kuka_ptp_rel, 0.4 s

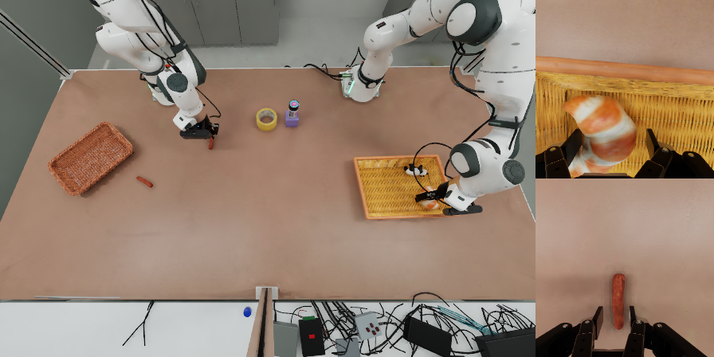R joints 13 0 28 -159 2 159 39, 291 -272 53, -1 1 -100, 0 -100 -1, 37. L joints 20 35 -5 -107 3 141 9, 606 713 32, -1 -2 -100, 10 -99 1, 81. Camera 822 25 938, -33 -1 -94, 0 100 -1

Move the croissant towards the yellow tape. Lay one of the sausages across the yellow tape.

R: PTP_REL {A1 0.94, A2 3.13, A3 -1.99, A4 0.45, A5 -4.65, A6 2.30, A7 3.35}
R: GRIP(37.6)
L: PTP_REL {A1 -0.48, A2 0.69, A3 0.35, A4 0.31, A5 0.39, A6 0.21, A7 -0.58}
L: GRIP(80.2)
